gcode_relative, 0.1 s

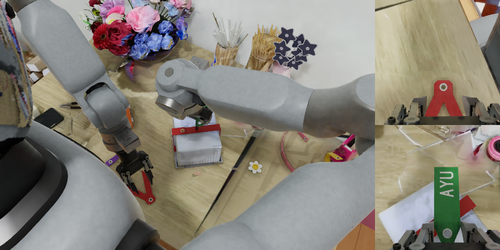R 447 10 170, 42 2 -90, 6 -100 0, 33. L 221 67 57, -11 -33 -94, -95 32 0, 46. Camera -14 -225 848, 50 31 -81, 52 -85 0

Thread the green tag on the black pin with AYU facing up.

T1 G91 G1 X1.2 Y1.6 Z0.0 A0.0 B0.0 C0.0 S23.2
T2 G91 G1 X0.0 Y0.0 Z0.0 A0.0 B0.0 C0.0 S46.5
